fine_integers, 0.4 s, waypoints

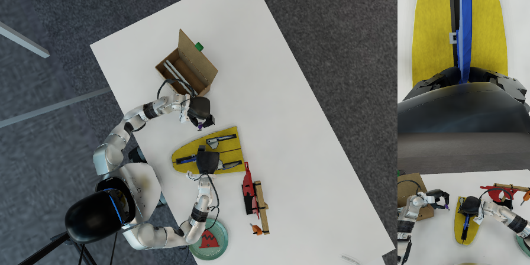R 298 2 58, -4 11 -99, 23 97 10, 6, tips -21 74 119, -20 96 119, -53 48 55. L 335 131 98, -28 -57 -77, 80 -58 14, 16, tips 23 69 120, 27 102 117, 58 47 55. Camera 298 64 1049, 2 4 -100, 92 -40 0
29821,188,5803,-3529,-30662,-1693,609,-2056,7444,11915,-2040,9556,11947,-5345,4760,5495,33549,13052,9757,23599,11334,-7373,1616,2279,6932,11993,2711,10241,11704,5805,4696,5539

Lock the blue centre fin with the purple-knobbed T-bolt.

29645,173,5201,-3390,-30667,-1673,0,-2056,7449,11912,-2053,9598,11962,-5342,4761,5484,33528,13061,9756,23560,11330,-7419,0,2282,6923,11995,2714,10251,11706,5803,4696,5532
